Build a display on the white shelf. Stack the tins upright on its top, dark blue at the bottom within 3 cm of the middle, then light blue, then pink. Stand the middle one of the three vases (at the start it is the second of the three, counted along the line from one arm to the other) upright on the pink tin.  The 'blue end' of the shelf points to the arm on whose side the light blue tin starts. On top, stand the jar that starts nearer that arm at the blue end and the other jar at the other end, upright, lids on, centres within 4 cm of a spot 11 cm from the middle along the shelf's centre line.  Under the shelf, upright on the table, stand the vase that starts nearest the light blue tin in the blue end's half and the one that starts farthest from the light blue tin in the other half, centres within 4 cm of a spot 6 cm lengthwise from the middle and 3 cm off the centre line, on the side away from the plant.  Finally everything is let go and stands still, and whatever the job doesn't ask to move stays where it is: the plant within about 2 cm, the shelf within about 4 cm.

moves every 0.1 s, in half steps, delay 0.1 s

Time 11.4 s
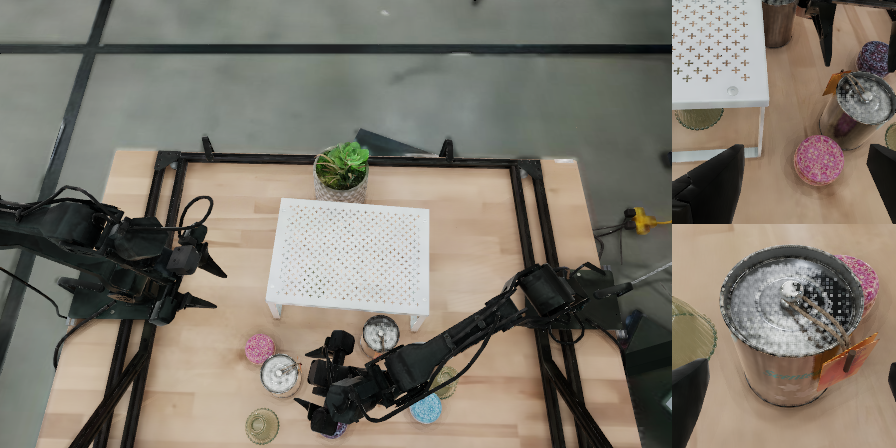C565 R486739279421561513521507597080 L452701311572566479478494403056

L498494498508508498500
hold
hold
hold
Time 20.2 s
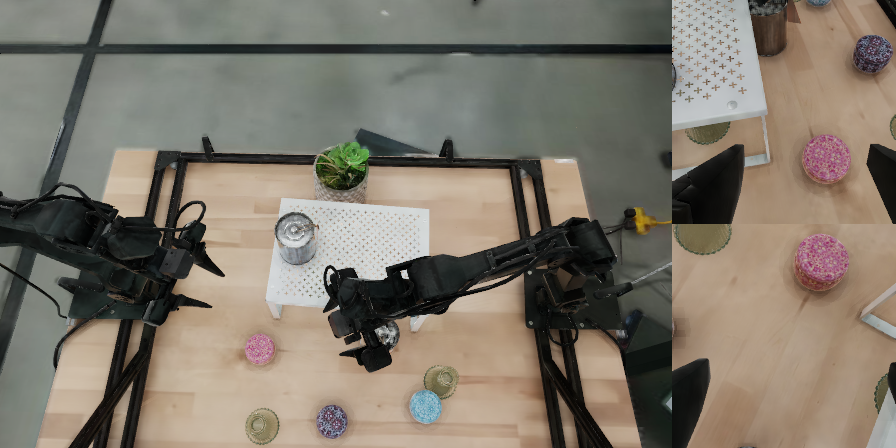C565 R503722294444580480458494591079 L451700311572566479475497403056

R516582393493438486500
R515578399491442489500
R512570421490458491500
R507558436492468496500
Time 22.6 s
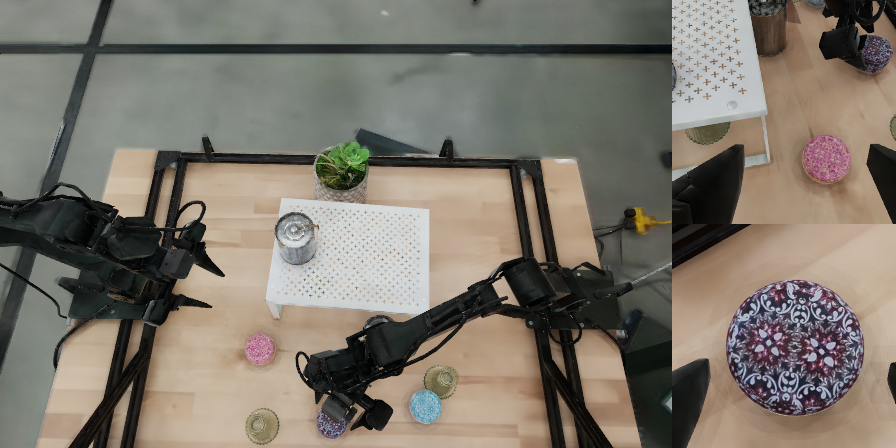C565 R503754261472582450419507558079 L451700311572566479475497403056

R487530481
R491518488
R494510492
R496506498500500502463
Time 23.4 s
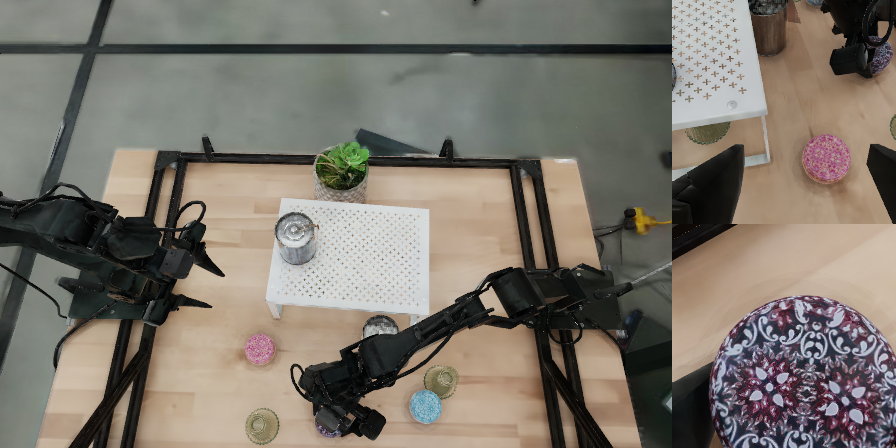C565 R501759258471582450419507558063 L451700311572566479475497403056

R500502500500500500480
R500486498
R500474500
R499446518500508500490
R498426536500518500490
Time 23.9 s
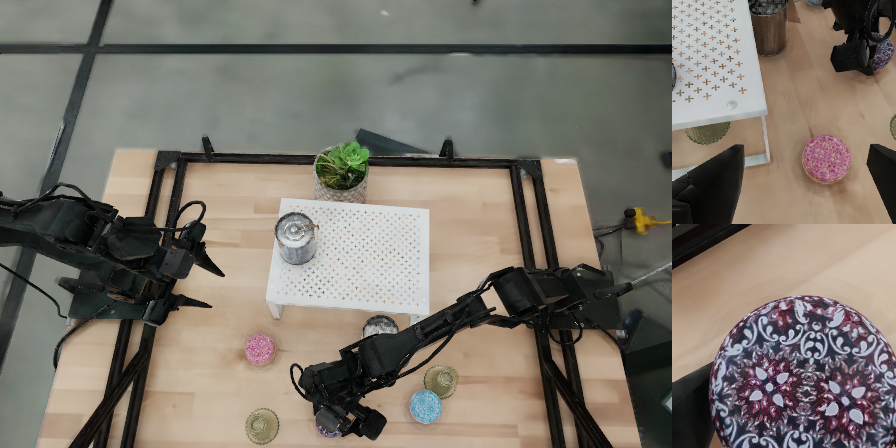C565 R501755258471582450419507559063 L451700311572566479475497403056

R499408568500534500490
R501400588500546498490
R505396600500552500490
R507400604498554500490
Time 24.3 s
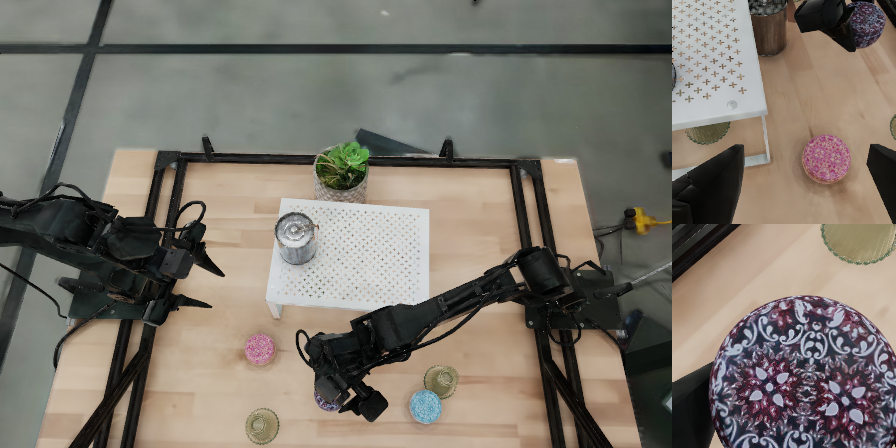C565 R500738272460582459436507576063 L451700311572566479475497403056

R508412611498558500490
R510416615498562502490
R514432617500562502490
R516444613500558500490
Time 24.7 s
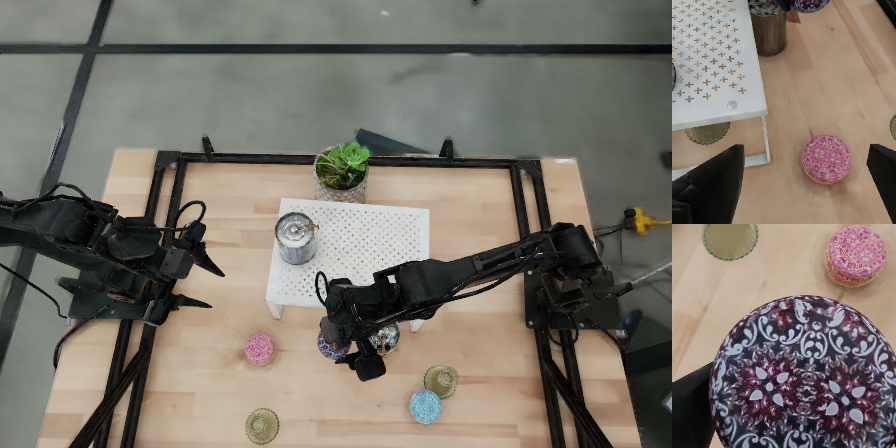C565 R501720294447582478471507596063 L451700311572566479475497403056

R520464625500564498490
R521474631498568500490
R523490631498568500490
R523500627498566500490
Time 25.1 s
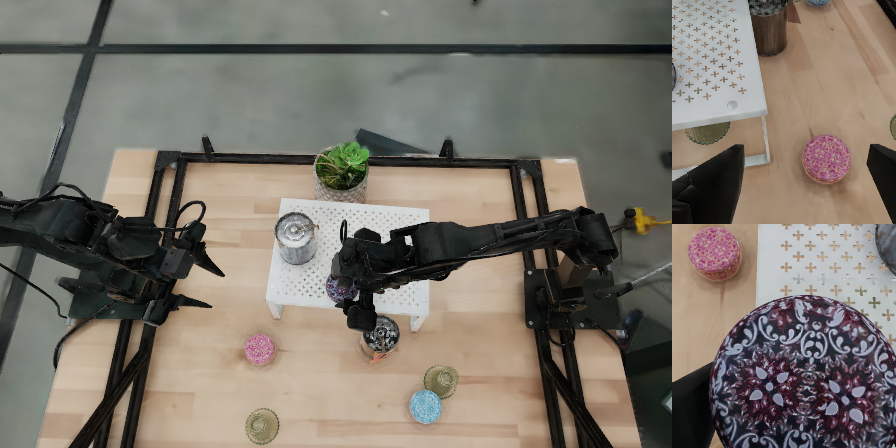C565 R505713322444582507522506597063 L451700311572566479475497403056

R521514601500554500490
R516522575500540500490
R508530538500520502490
R501532516500508502490
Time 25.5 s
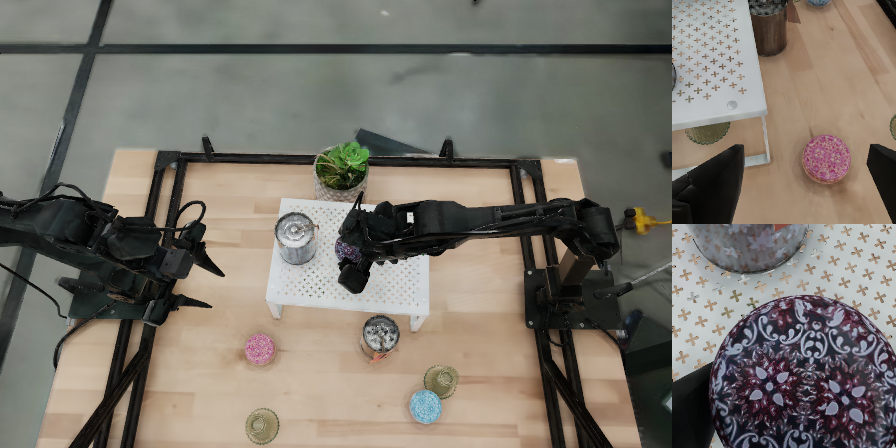C565 R509716338448583522548506588063 L451700311572566479475497403056

R500526502
R498516500
R498508500
hold
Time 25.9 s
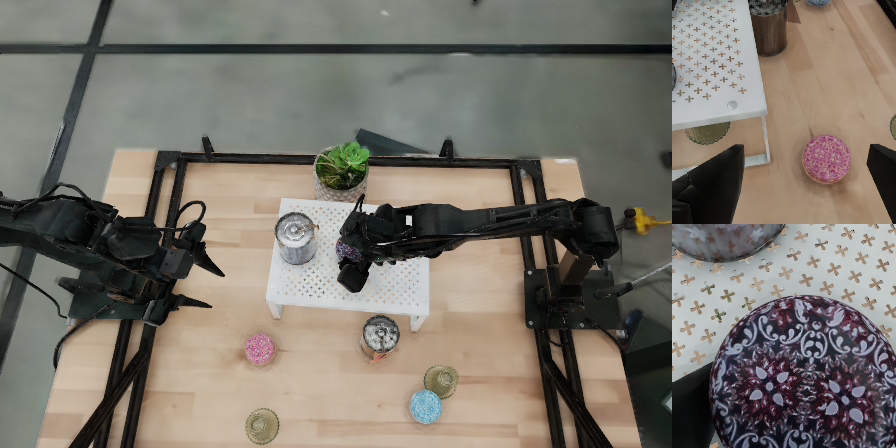C565 R508721339448582523549507587063 L451700311572566479475497403056

hold
hold
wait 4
R500500500500500500518
R500500500500500500518
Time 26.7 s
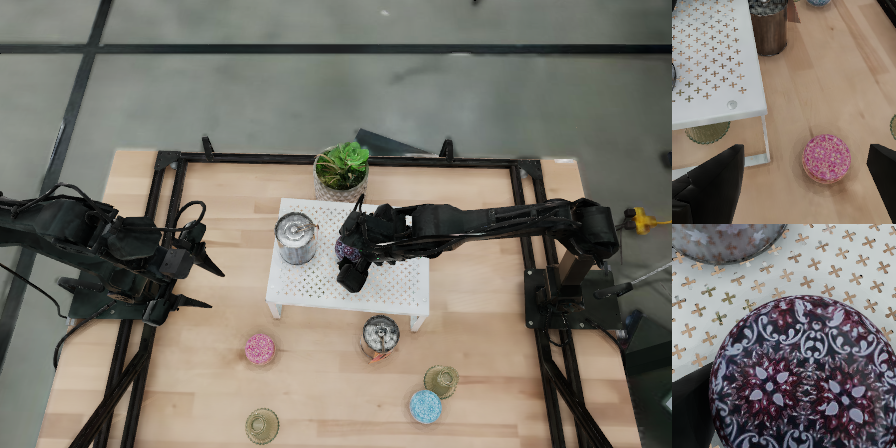C565 R508721339448582523549507587064 L451700311572566479475497403056

R500498500500500500514
hold
hold
hold
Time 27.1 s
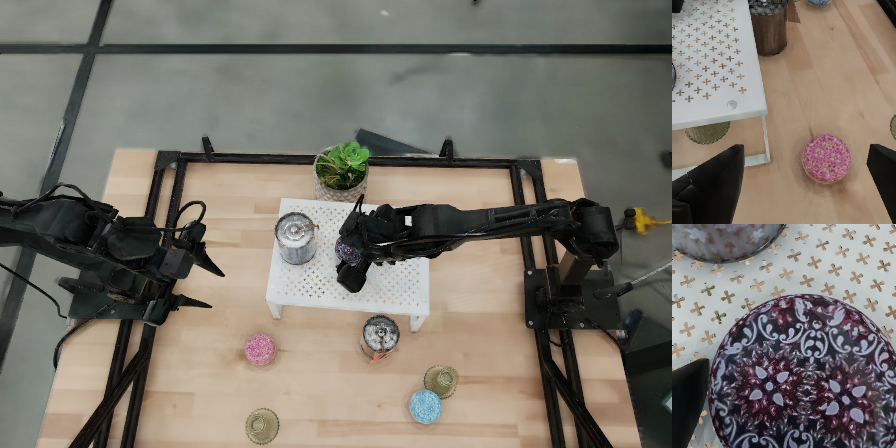C565 R508721339448582523549506587079 L451700311572566479475497403056

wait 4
R508488496
R516476491
R527454485
R533446482
R540448462498508498500
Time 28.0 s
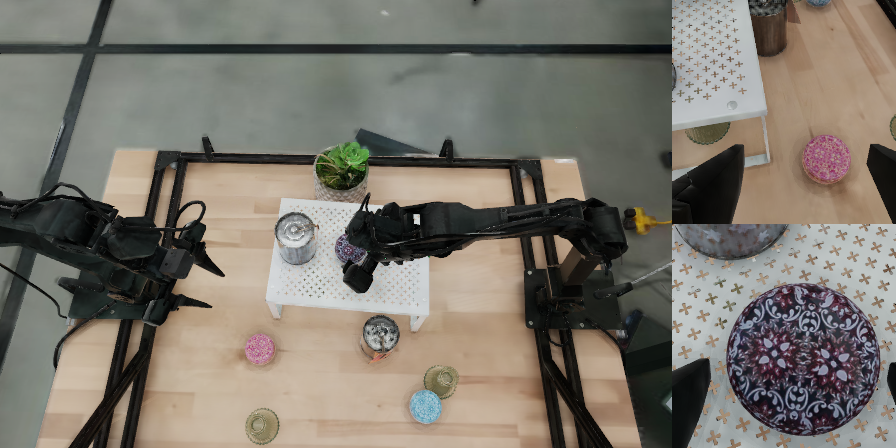C565 R512715337448582523549506587079 L451700311572566479475497403056

R545456444498516496500
R546486414500528492500
R545512394501538490500
R538538380506544494500
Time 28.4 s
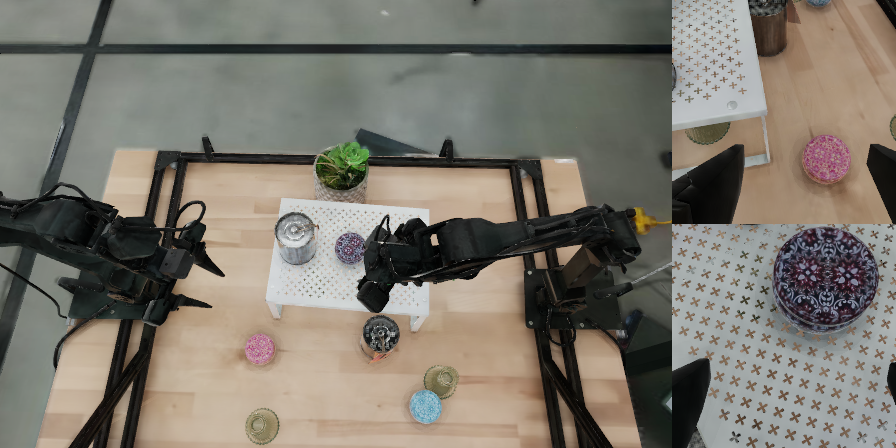C565 R521709323455584530561504579079 L451700311572566479475497403056

R532550376512546501500
R526562391516542507500
R523562407515538511500
R518574429515536515500
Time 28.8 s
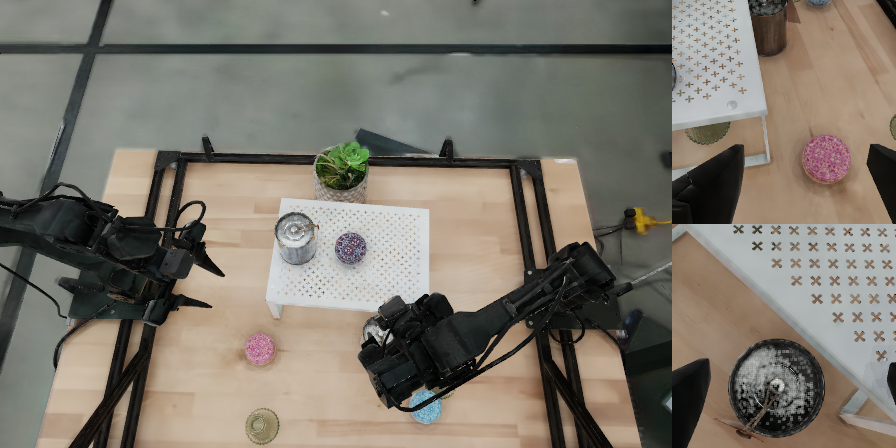C565 R527721299467579552583499555079 L451700311572566479475497403056

R517582439515536519500
R514576463513530517500
R507562478509520514500
R498538498504510508500
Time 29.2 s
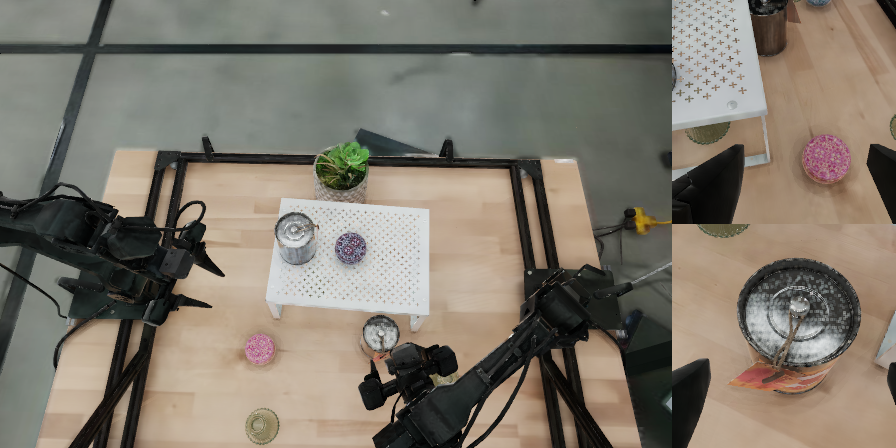C565 R530734290470570565592504538079 L451700311572566479475497403056

R495524510
R495510510
R500504504
hold
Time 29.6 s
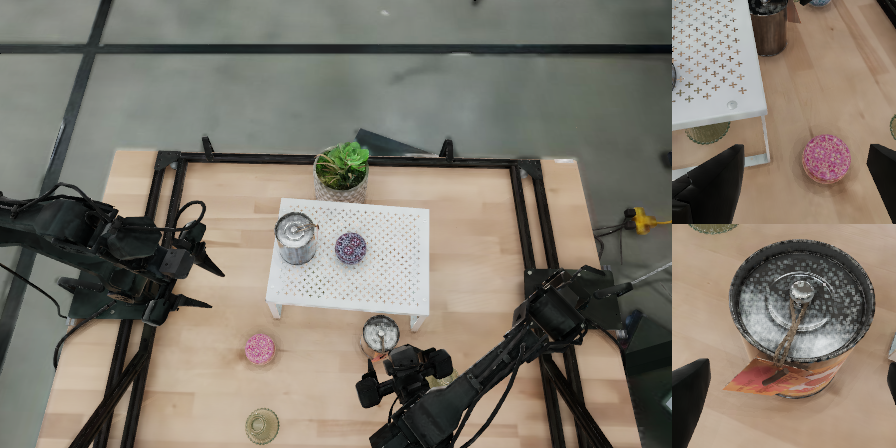C565 R529738292471569567593506535079 L451700311572566479475497403056

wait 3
R498506506
R495510510
R489522523
R486534533
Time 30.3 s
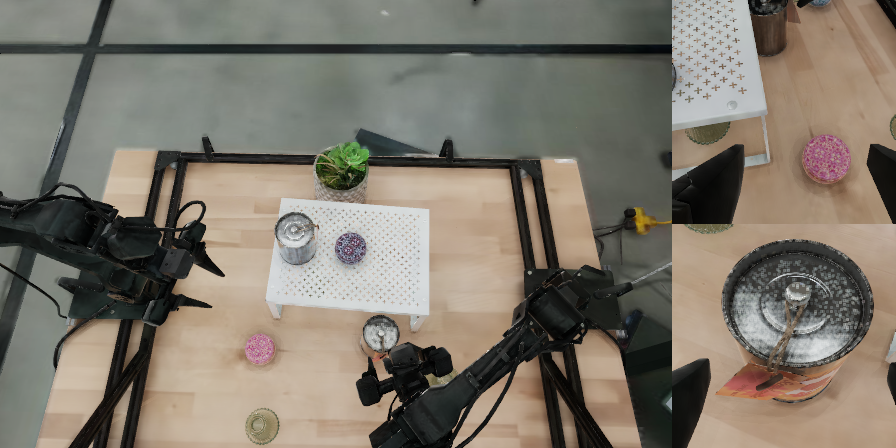C565 R529740293471569567593505535079 L451700311572566479475497403056

R484538537
R484538537
R486532531
R489526523
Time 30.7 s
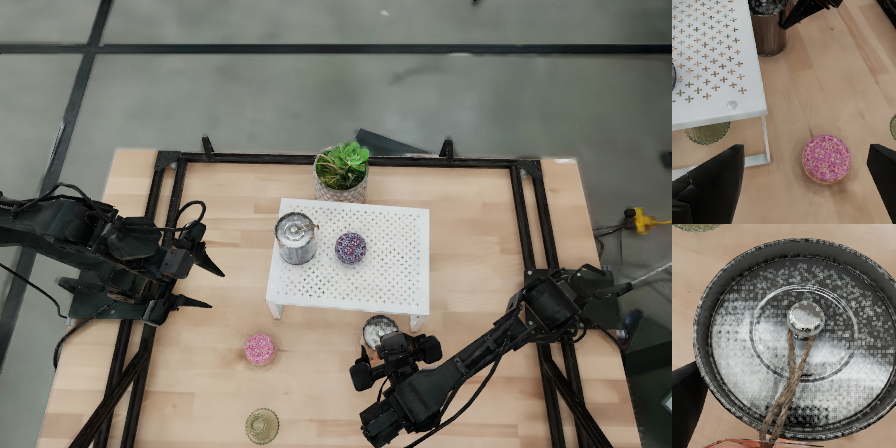C565 R526748301471569566593506535079 L451700311572566479475497403056

R491516516
R495512512
R498506504502500500473
R500502502502500500473
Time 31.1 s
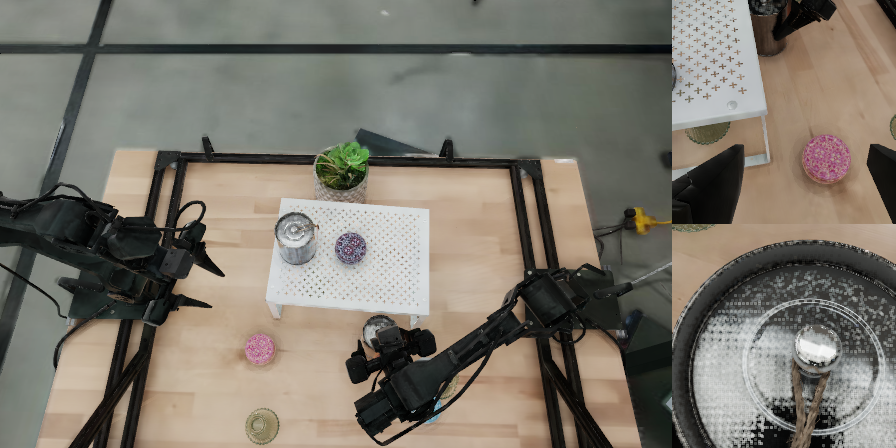C565 R525750304471569567593506535077 L451700311572566479475497403056

R498500500500500500478
R498500500500500500478
R500500500500500500478
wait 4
R500486500
R502474502
R497454482498490500490
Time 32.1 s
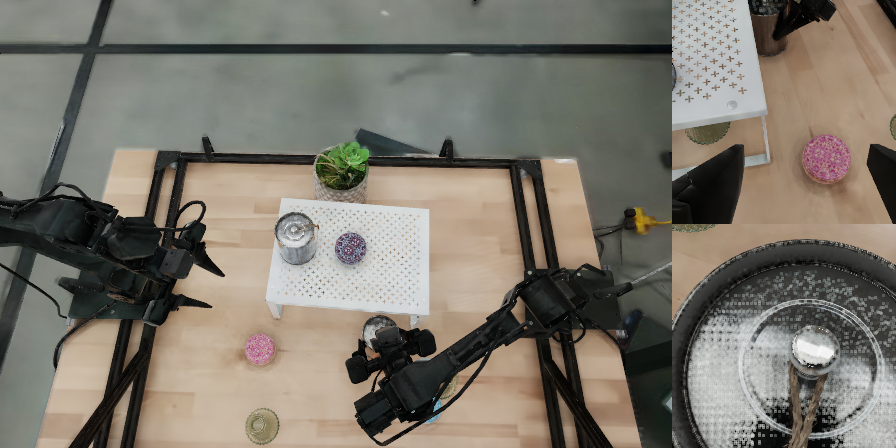C565 R525749304471569567593505535075 L451700311572566479475497403056

R496444464498482500490
R495430450498474502490
R497422448498470502490
R500400464500468502490
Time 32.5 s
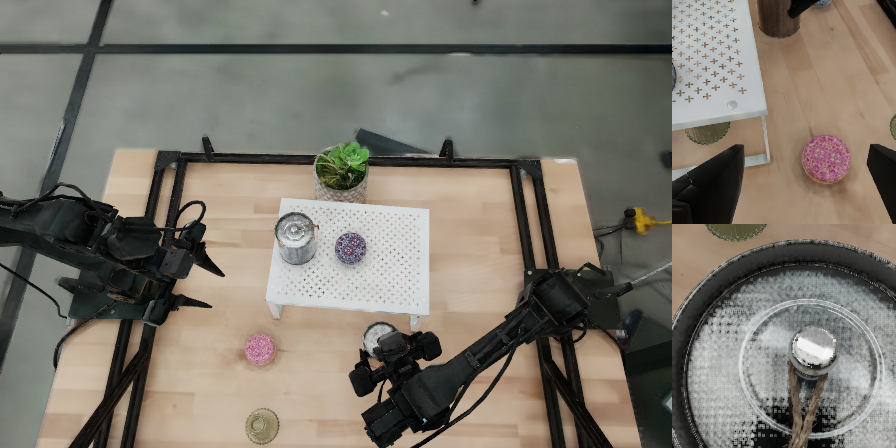C565 R524738296463570561588506547075 L451700311572566479475497403056

R505384480502468504490
R511380513502476504490
R514386537502484504490
R519412563502494502490
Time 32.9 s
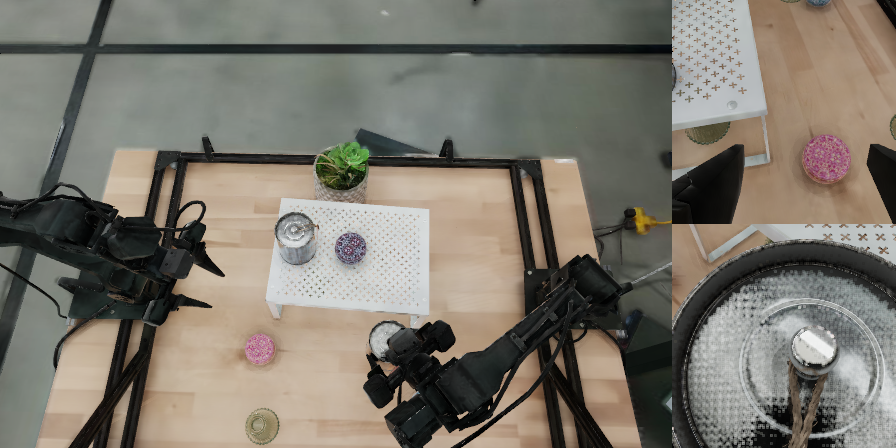C565 R526714295450569553576506564075 L451700311572566479475497403056

R520432583502502502490
R526458610502514498490
R529472628500524498490
R531490632500528498490
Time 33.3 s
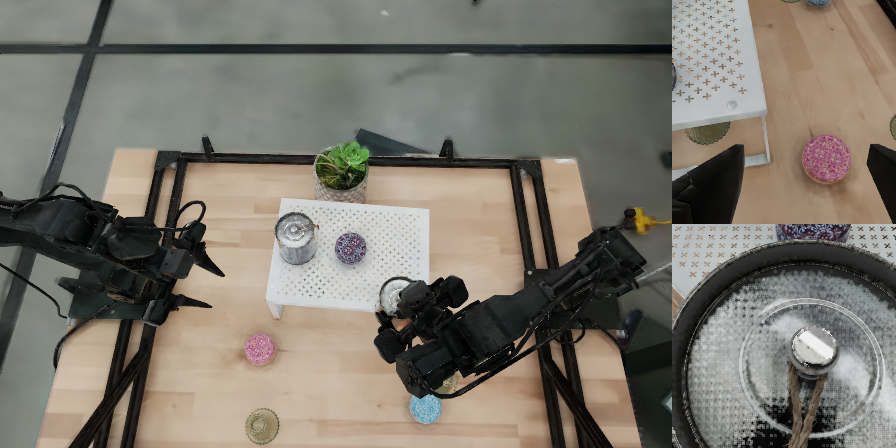C565 R530704312453569556580505560075 L451700311572566479475497403056

R532502626500528500490
R525514597502524502490
R518524573502520502490
R508530538500510500490
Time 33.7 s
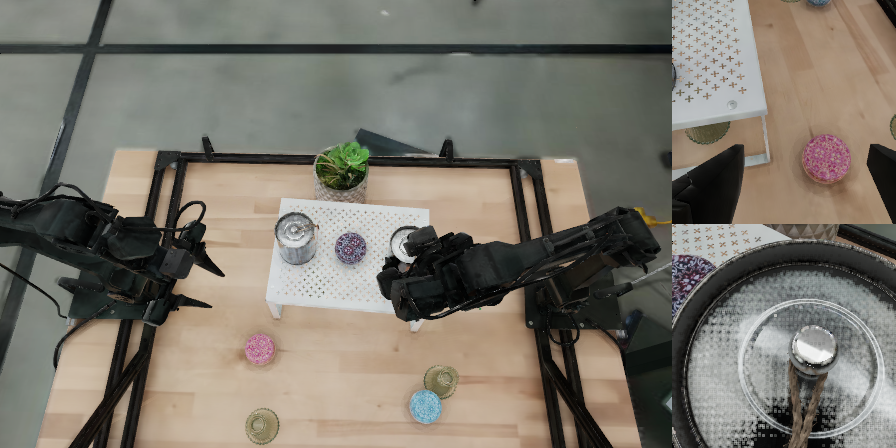C565 R536707336465569564590505544075 L451700311572566479475497403056

R503530516
R500524502
R500518500
R500506500
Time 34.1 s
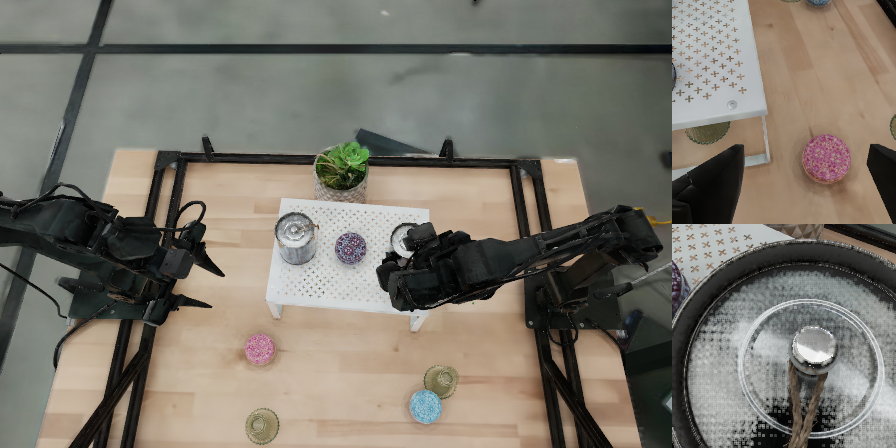C565 R536712338466569564591505542075 L451700311572566479475497403056

hold
hold
hold
R500500500500500500514
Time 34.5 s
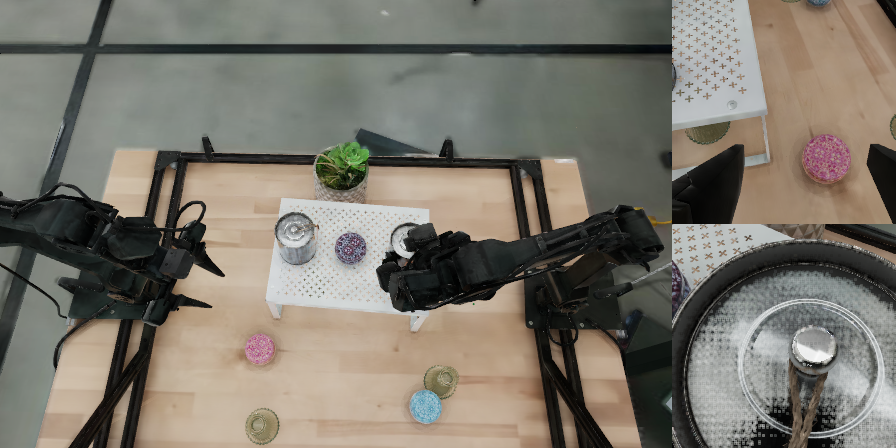C565 R536712338466568564591506542075 L451700311572566479475497403056

R500498500500500500506
R498500500500500500505
hold
hold
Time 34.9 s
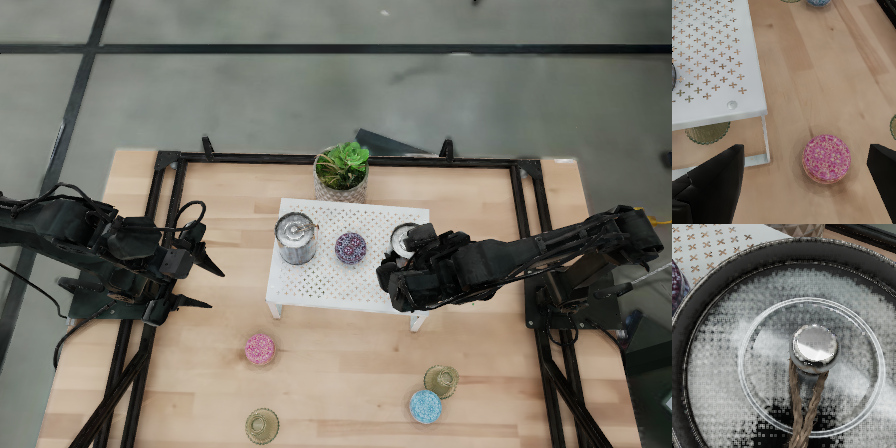C565 R536712338466569564591506542079 L451700311572566479475497403056

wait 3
R504490492 L510504497510508499500
R507484484 L524510491520516499500
R511476477 L555522481546534496500
R513472477 L582530472564548493500
R514468469 L600540465579558490500
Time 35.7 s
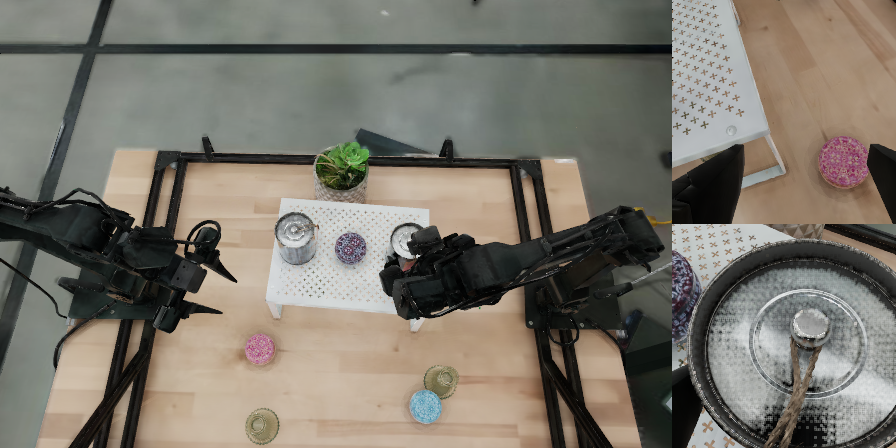C565 R538707334466569564590506542079 L461704307569570483455524414056

R514468465500498500500 L610544462583562490500
R518470455494488498500 L616544460587564488508
R523470445492480496500 L618542460587564486508
R542480428485454489500 L620544458587562486505
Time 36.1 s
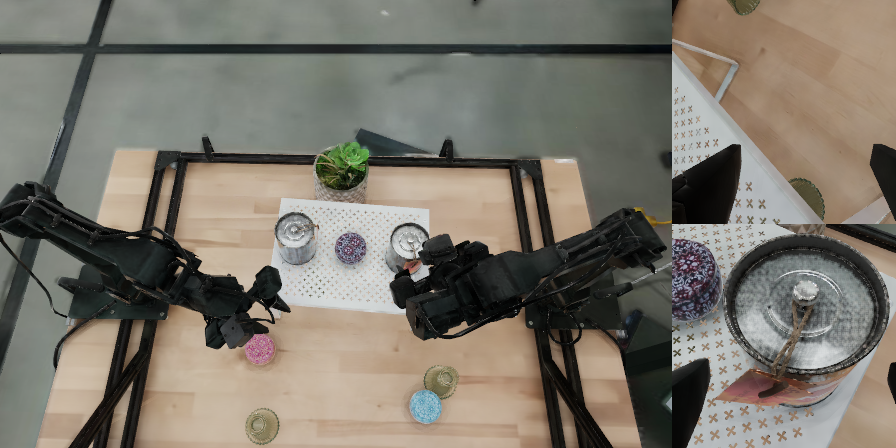C565 R542701325462571560587506548079 L483716298568573495430564468063

R560490417479432483500 L622544456589562485500
R573504414481408481500 L625544454589558485500
R576514418483398487500 L627544454591554485500
R576514426488392499500 L627542454591550483500
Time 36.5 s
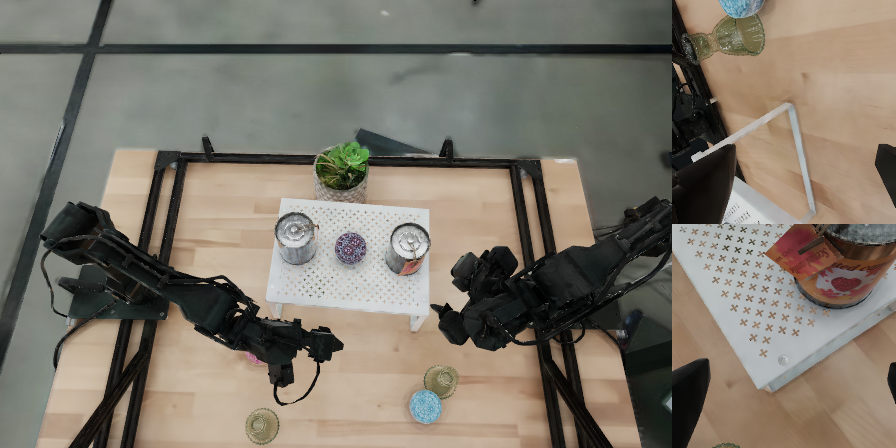C565 R555701308447582522548508587079 L508726289576565508438568539063

R574514430494390508500 L629542455591548483500
R571512436497396518500 L627542454591540483500
R569512437499398526500 L623538454589534481500
R559508449500416530500 L602532463575524484500
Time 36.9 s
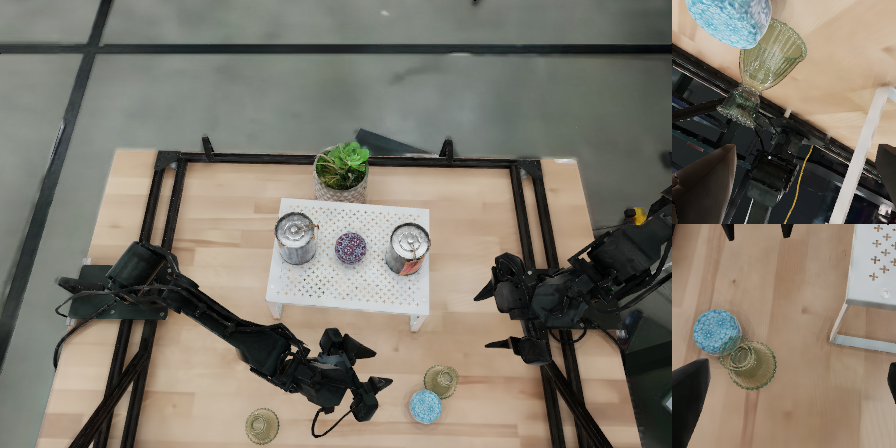C565 R569703295440577480484513598079 L530735282585550517461537584063

R548504458501432528500 L584526468561518485500
R533502474501458520500 L555516479539510490500
R521502483499474512500 L535510488524506493500
R510502493500488506500 L516504495510502497500
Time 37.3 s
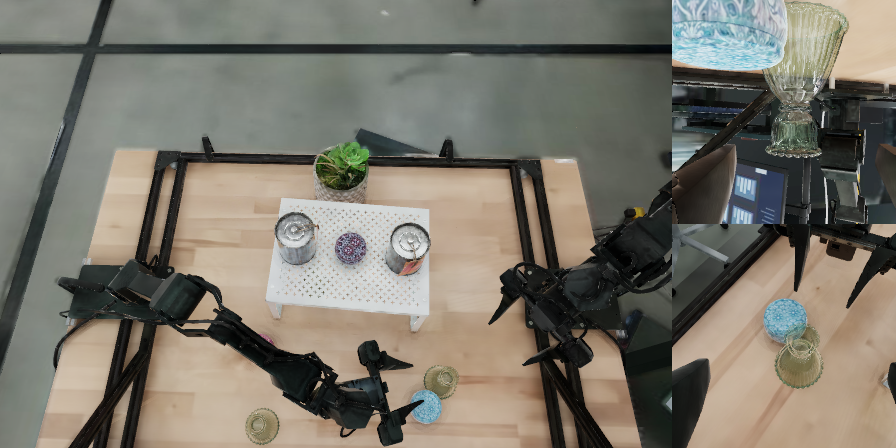C565 R578703288442567454443508582079 L545741277591535522474505597063

L504502498
hold
hold
hold
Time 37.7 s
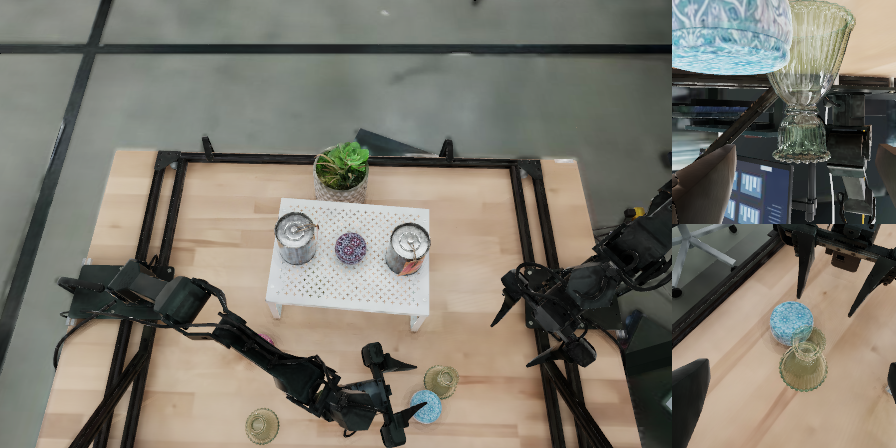C565 R579704287442566451440507580079 L546741276592533522475503597063

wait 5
L508502500
L516502501
L534508510
L543518512
L549518515
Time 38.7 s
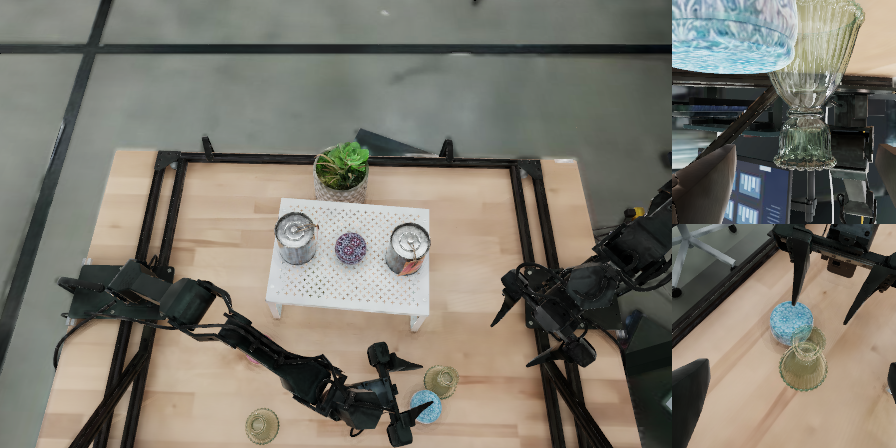C565 R579704287442566451441507580079 L552743278592533522475503597063

L551520513
L544514508
L534514506
L522508507
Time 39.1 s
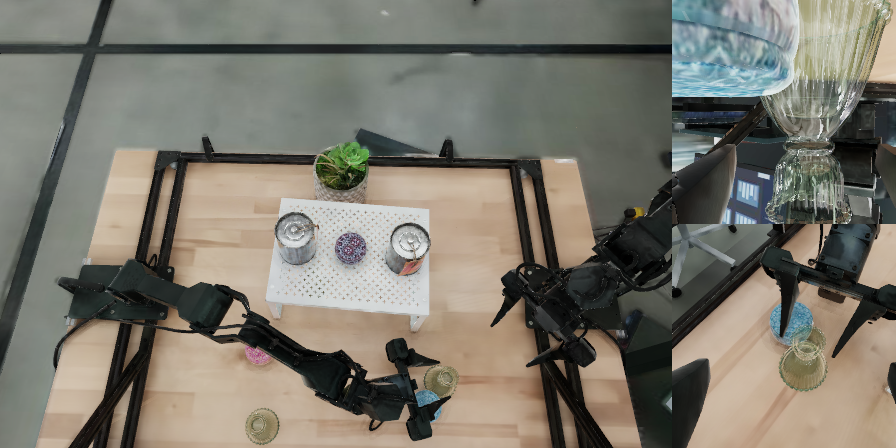C565 R579704287442566452441507580079 L560746280592533523475503597063

L514506503
L506504500500500500460
L502502500500500500460
L500502500500500500460
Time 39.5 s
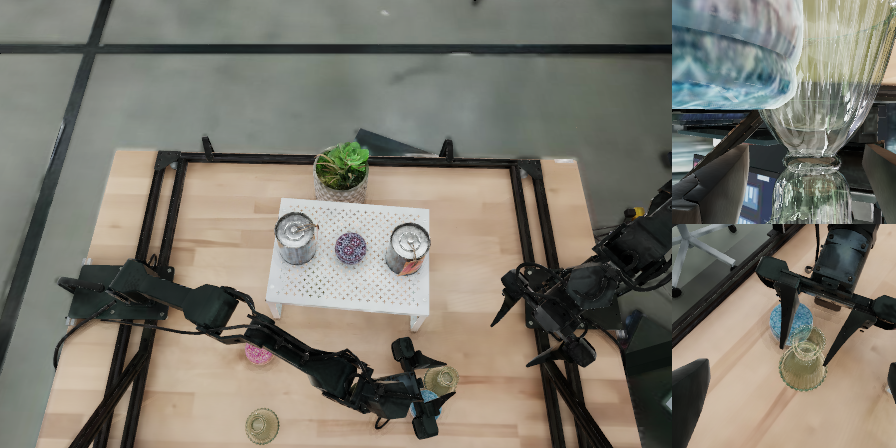C565 R579704287442566452441507580079 L562747280592533523475503597042

L500502500500500500474
L500502500500500500475
L500502500500500500475
L500502500500500500475
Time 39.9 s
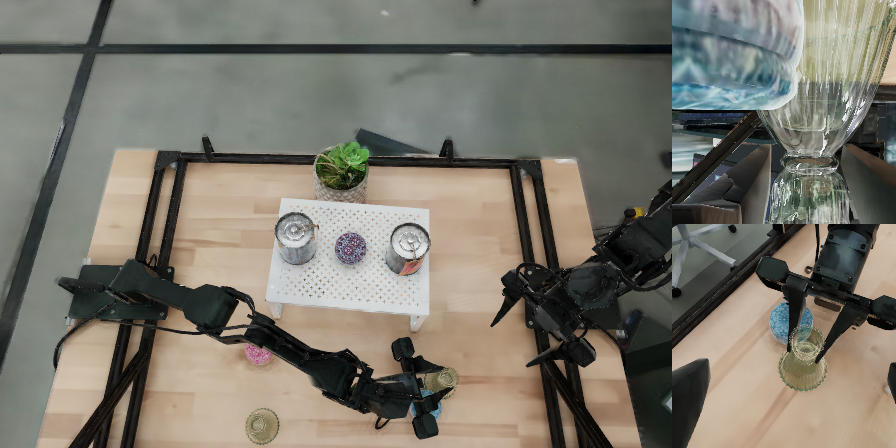C565 R579704287442566452441507580079 L562747280592533523475504597032

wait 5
L500490500
L500482500
L496474508502494500490
L489472517500488500490
L479478523500482500490
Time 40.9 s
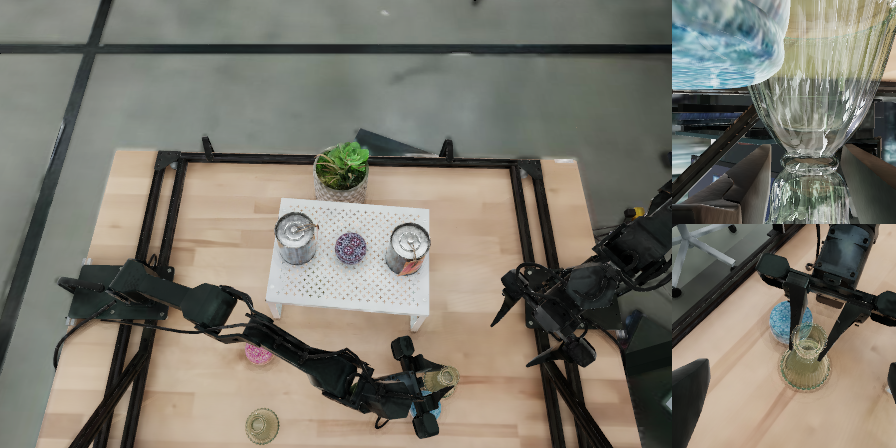C565 R579704287442566452441507580079 L561744281591534525473502596032

L472486531500478502490
L452492538498470502490
L436494545498462504490
L413498556496454500490
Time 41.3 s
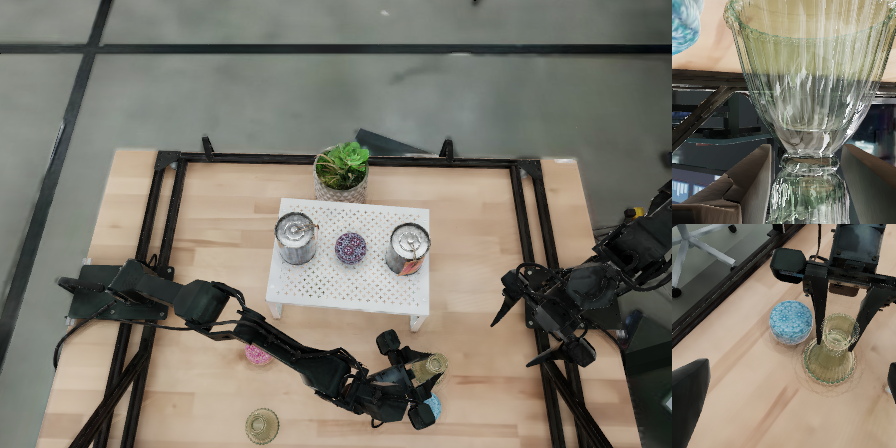C565 R579704287442566452441507580079 L552742289583535544453501588032

L399498561496448496490
L408502577497448488490
L422500582501450484490
L445506601501454484490
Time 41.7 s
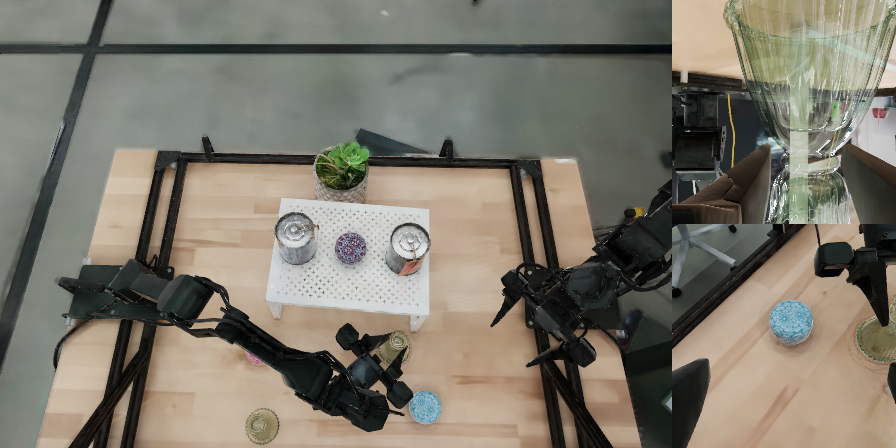C565 R579704287442566452441507580079 L534742303565531569426506567032

L458508614501458484490
L475516605500470498490
L483514587500480508490
L491510562497490512490
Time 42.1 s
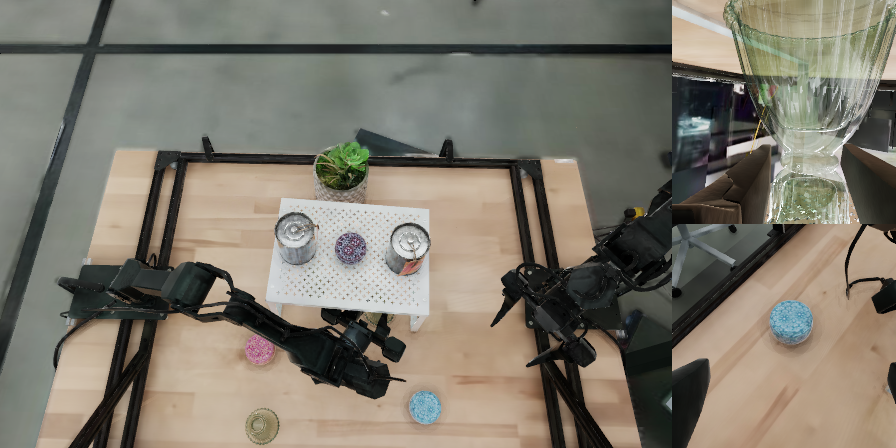C565 R579704287442566452441507580079 L527745323548529583413507549032

L494508546495494510490
L499506526498498506490
L499508514
L500504504
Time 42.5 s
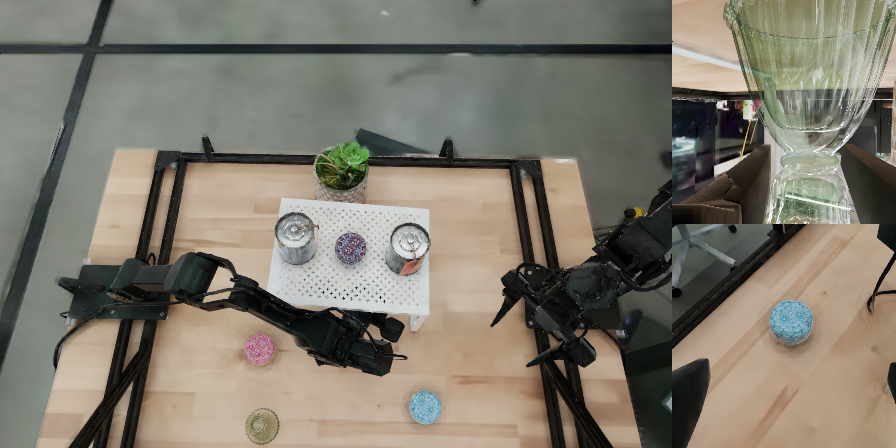C565 R579704287442566451441507580079 L526747330545532583411504546032

hold
hold
hold
hold
L500500500498500500526
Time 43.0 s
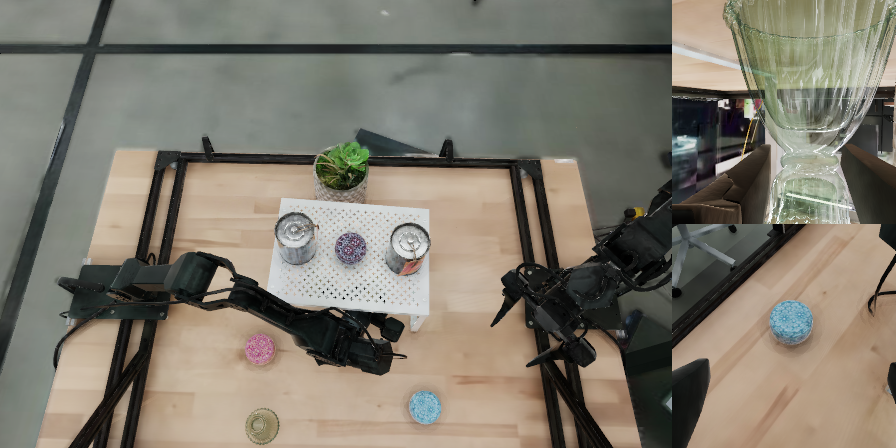C565 R579704287442566451441507580079 L526746330545532583412504546032

L500498500500500500526
L502496500500500500522
hold
hold
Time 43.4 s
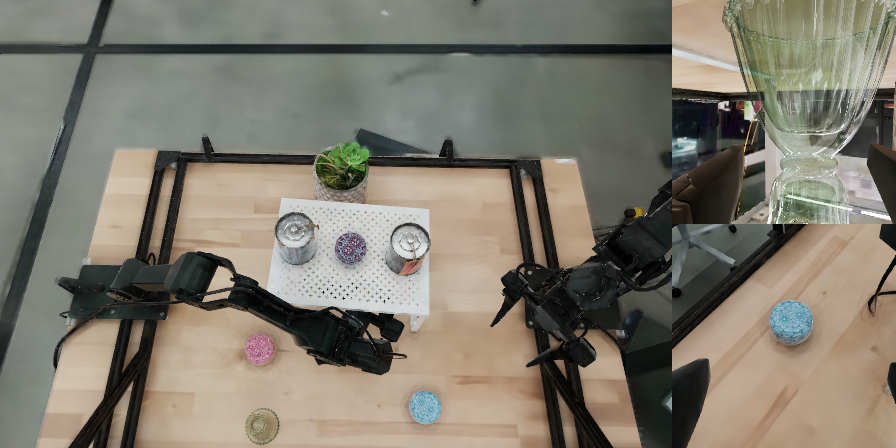C565 R579704287442566451441507580079 L526747330545533583412503546056

L502496500
L502496498
hold
hold
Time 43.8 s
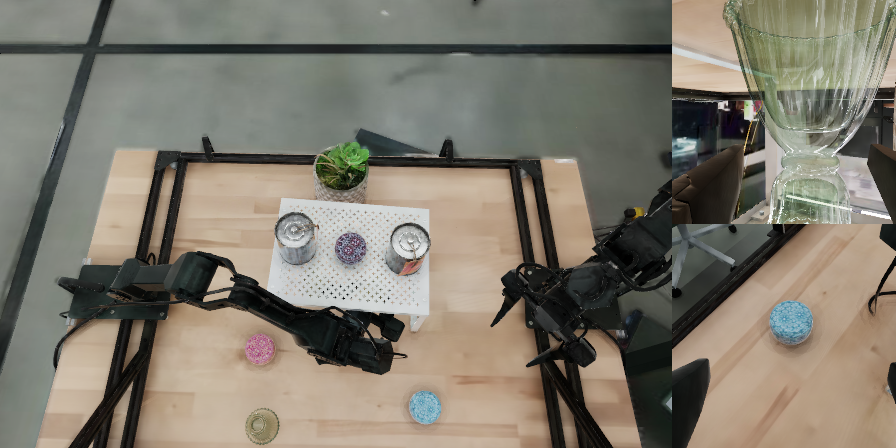C565 R579704287442566451441507580079 L527747330545533583411504546056

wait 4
R492512494504500496500 L501498488
R485522489506500494500 L499496476
R467550476511500485500 L490498463494500498500
R454574466515500477500 L482500459488502493500
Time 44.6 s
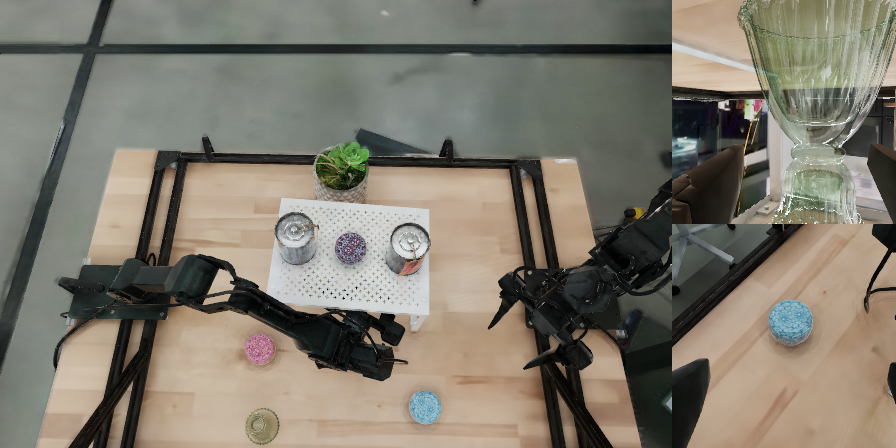C565 R577706286444568453441506580079 L526746327545533583411504546056

R442594457519502475500 L459498446473502487500
R438602453519502475500 L441496435459502480500
R438602453515502479500 L417486432441498475500
R438598453513500481500 L403478433429494472500
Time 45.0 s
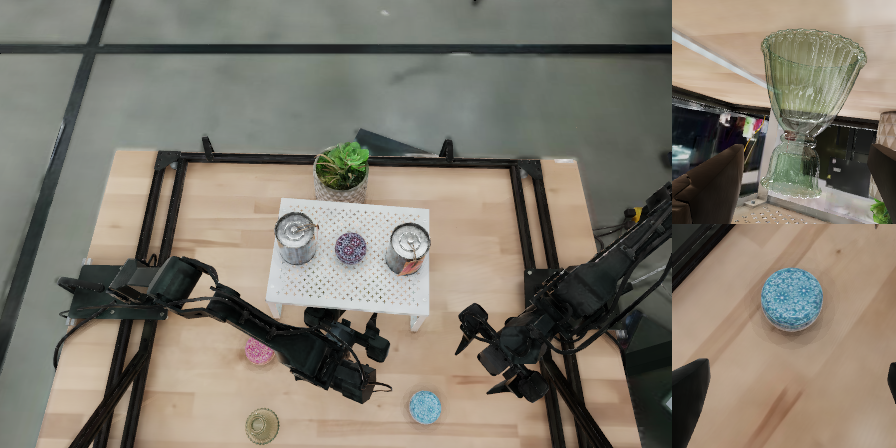C565 R564728276459584465443506582079 L515744313551547572414527543056

R450580461509500486500 L395464445421488474500
R459566470506502492500 L392458454419484478500
R475544481 L392450466415478480500
R487528489 L389448472415472482500
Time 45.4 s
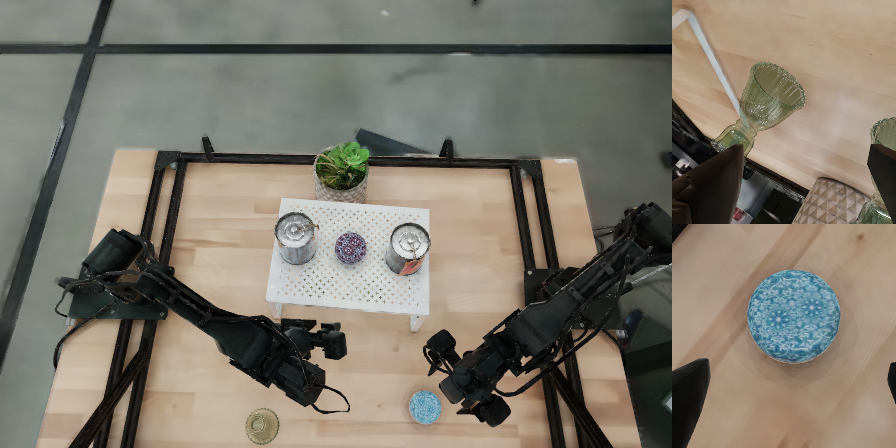C565 R556742270465588469444506583079 L494734303554571544418557508056

R494512496 L391440482413466481500
R498506500 L390438490411462483500
L392434496407460485500
L394432501407460487500
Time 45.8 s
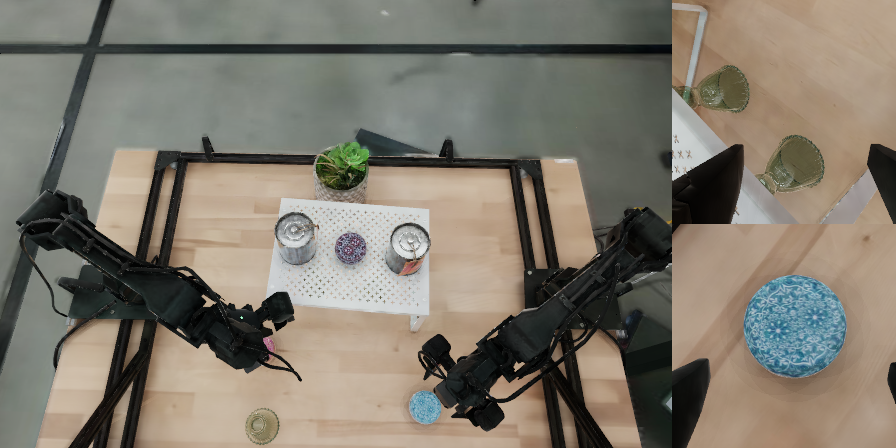C565 R555744270465588469444506583079 L473720300557581510432554451056

L398436503408462491500
L404436503410464493500
L420444502424470494500
L434454501438478495500
